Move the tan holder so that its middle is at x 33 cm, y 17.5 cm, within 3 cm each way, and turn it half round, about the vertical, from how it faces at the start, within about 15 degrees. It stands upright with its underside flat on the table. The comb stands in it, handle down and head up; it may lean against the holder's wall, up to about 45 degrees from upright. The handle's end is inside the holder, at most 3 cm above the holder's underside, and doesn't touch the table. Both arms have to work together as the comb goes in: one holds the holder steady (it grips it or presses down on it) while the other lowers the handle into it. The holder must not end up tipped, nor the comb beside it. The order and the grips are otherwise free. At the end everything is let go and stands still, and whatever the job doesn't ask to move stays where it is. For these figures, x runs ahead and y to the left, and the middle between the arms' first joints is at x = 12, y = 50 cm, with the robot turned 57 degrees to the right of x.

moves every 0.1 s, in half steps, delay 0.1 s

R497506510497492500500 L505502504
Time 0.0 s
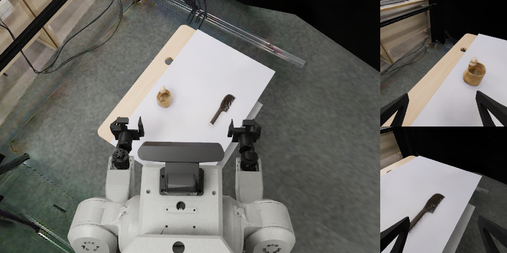C570 R558811369500537593600500499089e551798211 L435808370502536593600498499090e439798211

R493510518493484501500 L511506504
R496514534490474497500 L517510509497502500500
R495514542490468497500 L523512513496502501500
R494516545489464496500 L525510516496502501500
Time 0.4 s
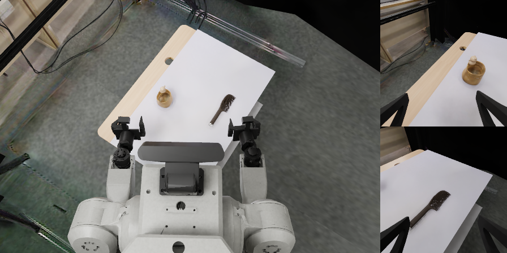C570 R556815374485543589599501516089e561800217 L437810372502538592600498498090e439799213

R497514542488466494500 L525510516e489508519
R496514541488466494500 L522510516496502501500e486508518
R491514540491466495500 L524512514496504501500
R492516539489466493500 L519510515496502501500
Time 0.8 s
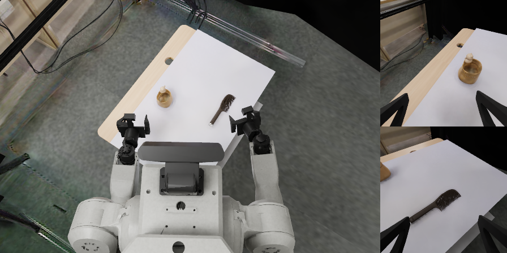C570 R555819382466551579592500539089e579800231 L441813375503541591600499497090e438800217

R495516536488466491500 L524510514
R497514538490464490500 L524512514496502501500
R498512540490464490500 L524512514
R499512538491464489500 L524510514496502501500
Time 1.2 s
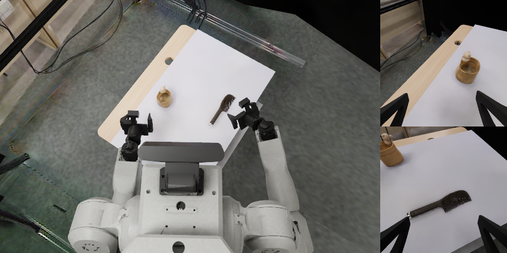C570 R552824387450560563579501562089e595797246 L445815378504544590600499496090e439802221

R501510540493464488500 L524512514494502499500e496508521
R502510539493466488500 L523512517496502501500e494508522
R502510539493466488500 L523512517496504501500
R502508539496464488500 L521512514496502501500
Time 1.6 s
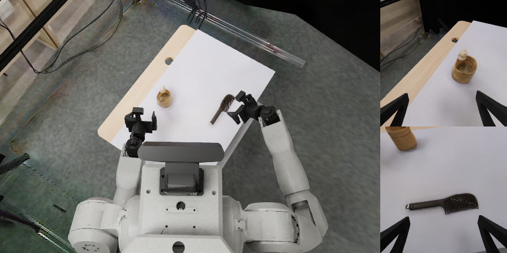C570 R551828393441568544561501580089e606791263 L449818382506547588600499494090e439803225

R501508537497464487500 L524510514496502501500
R503506536496464485500 L524512514496502501500
R501506534496464485500 L522512516494504499500
R500504536499464486500 L522510516494504499500
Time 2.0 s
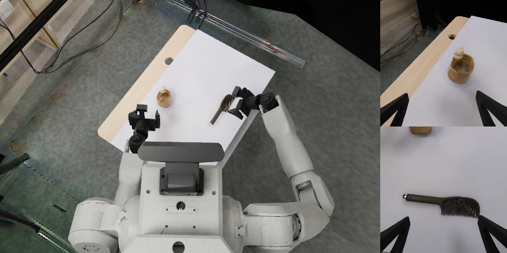C570 R550832398438575525538500593089e611785279 L452821384507551586600500492090e439805230

R500506536499464486500 L525510516496502501500
R497504532500464487500 L527512515494502502500
R497504532500464487500 L525514516493502501500e497506525
R494504528502464486500 L523510517494504499500e491506527
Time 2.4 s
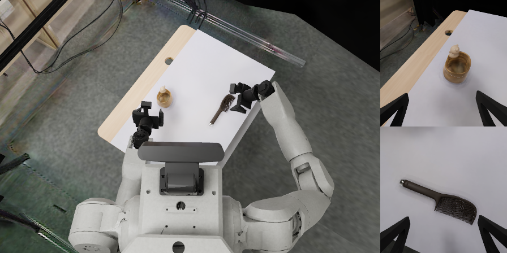C570 R551835402442581507512499599089e610780294 L456824388507555583600500491090e440806235

R488506527503464488500 L521510517494504499500
R488504524503464488500 L519512515494504502500
R490506523503464488500 L522514516493504501500
R489504521503464488500 L525512516493504501500
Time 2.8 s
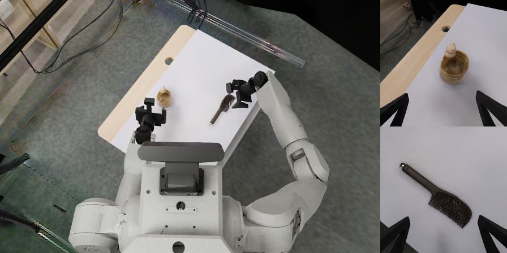C570 R550838406451587494486498599089e606777305 L459827391509559580599500488090e439807240

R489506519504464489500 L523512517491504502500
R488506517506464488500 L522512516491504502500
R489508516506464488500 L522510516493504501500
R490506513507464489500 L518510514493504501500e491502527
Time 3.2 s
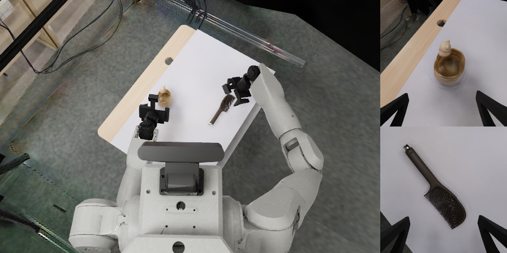C570 R550841409462591486461498592089e601774314 L462830394510564576599501486090e439807246

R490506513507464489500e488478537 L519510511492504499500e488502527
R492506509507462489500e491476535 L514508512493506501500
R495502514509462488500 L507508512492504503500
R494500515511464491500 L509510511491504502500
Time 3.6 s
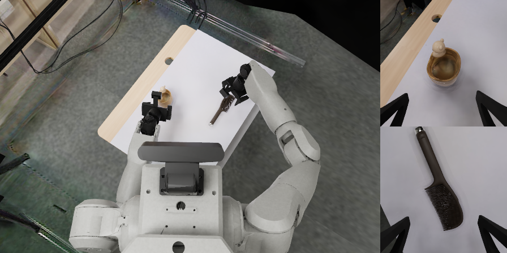C570 R550843410474595482437498578089e599771319 L464833397512569572599501484090e438808251

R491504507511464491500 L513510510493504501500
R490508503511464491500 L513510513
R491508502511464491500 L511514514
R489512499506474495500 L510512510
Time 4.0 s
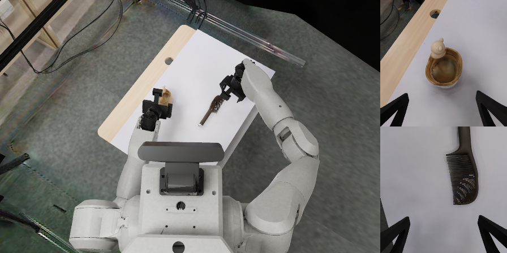C570 R551845411486598484420498560089e598769322 L465835399512571569598501482090e438808255

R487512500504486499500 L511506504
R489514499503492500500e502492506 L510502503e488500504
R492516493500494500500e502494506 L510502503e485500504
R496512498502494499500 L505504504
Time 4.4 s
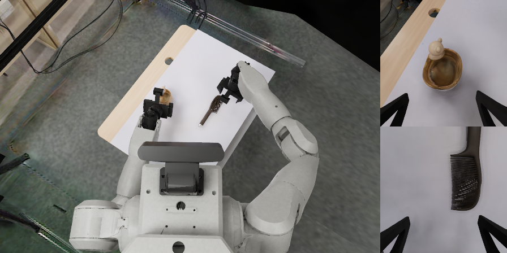C570 R548848411488598484415498553089e597769323 L467837400514571569598499481090e437808257

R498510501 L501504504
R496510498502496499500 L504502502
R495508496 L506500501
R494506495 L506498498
